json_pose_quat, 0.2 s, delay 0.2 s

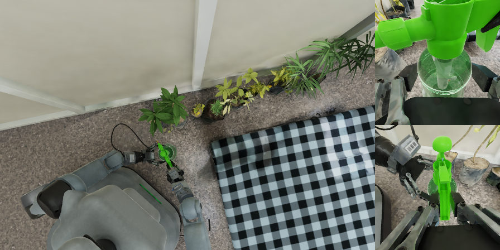R 237 38 223, 25 74 -62, 95 -32 0, 18. L 257 79 158, 65 -60 -47, -67 -74 0, 82. Camera 380 15 1441, 6 6 -100, 65 -76 -1
{"right": {"position": [0.237, 0.038, 0.223], "rotation": [0.253, -0.731, -0.525, -0.354], "gripper": 0.018}, "left": {"position": [0.257, 0.079, 0.158], "rotation": [0.186, 0.798, -0.310, 0.482], "gripper": 0.082}}

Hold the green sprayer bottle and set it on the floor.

{"right": {"position": [0.238, 0.039, 0.211], "rotation": [0.253, -0.730, -0.526, -0.356], "gripper": 0.000}, "left": {"position": [0.258, 0.079, 0.144], "rotation": [0.186, 0.797, -0.311, 0.483], "gripper": 0.069}}
